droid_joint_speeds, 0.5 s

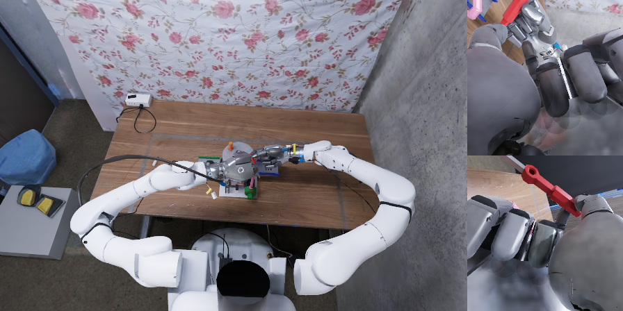R joints 55 -61 -137 -102 101 -7 41, 472 -44 314, -54 83 14, -35 -37 86, 12, tips -54 -152 226, -53 -173 228, -21 -142 134, -1 -145 130, 17 -145 120. L joints 21 66 30 -145 52 -25 -14, 407 -27 349, 77 -16 -62, 16 -89 42, 23, tips -76 150 215, -74 183 215, -35 150 115, -15 151 116, 7 157 113. Camera -93 26 1264, 51 0 -86, 5 -100 2

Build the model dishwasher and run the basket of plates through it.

[-0.01, 0.00, 0.02, -0.05, 0.14, -0.05, -0.03, 1.00, 0.000, 0.000, 0.000, 0.000, 0.000, 0.000, 0.000, 0.000, 0.000, 0.000, 0.000, 0.000, 0.000, 0.000, 0.000, 0.02, -0.02, -0.02, 0.00, 0.00, -0.01, -0.01, 0.73, 0.000, 0.000, 0.000, 0.000, 0.000, 0.000, 0.000, 0.000, 0.000, 0.000, 0.000, 0.000, 0.000, 0.000, 0.000]
